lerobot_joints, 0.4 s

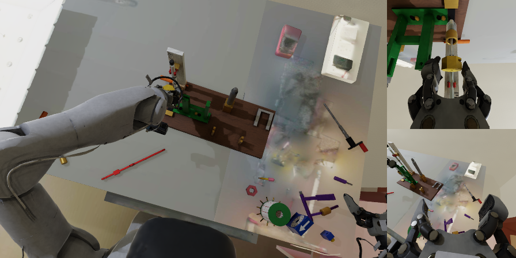R joints -92 -51 155 -122 0 -28 79, 353 -448 320, 89 37 -26, 38 -92 2, 121. L joints -56 -67 58 -102 113 -30 18, 526 171 179, 51 -3 -86, 7 100 0, 48. Camera 242 4 1031, 21 6 -98, 26 -97 0
{"right_j1.pos": -92.3, "right_j2.pos": -50.7, "right_j3.pos": 154.9, "right_j4.pos": -121.8, "right_j5.pos": 0.0, "right_j6.pos": -27.9, "right_j7.pos": 79.4, "right_grip.pos": 100, "left_j1.pos": -56.1, "left_j2.pos": -66.5, "left_j3.pos": 58.3, "left_j4.pos": -102.2, "left_j5.pos": 112.8, "left_j6.pos": -29.6, "left_j7.pos": 17.9, "left_grip.pos": 40}

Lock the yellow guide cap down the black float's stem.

{"right_j1.pos": -92.3, "right_j2.pos": -50.7, "right_j3.pos": 154.9, "right_j4.pos": -121.8, "right_j5.pos": 0.0, "right_j6.pos": -27.9, "right_j7.pos": 79.4, "right_grip.pos": 100, "left_j1.pos": -54.4, "left_j2.pos": -66.5, "left_j3.pos": 58.6, "left_j4.pos": -102.7, "left_j5.pos": 113.1, "left_j6.pos": -29.2, "left_j7.pos": 16.0, "left_grip.pos": 2}
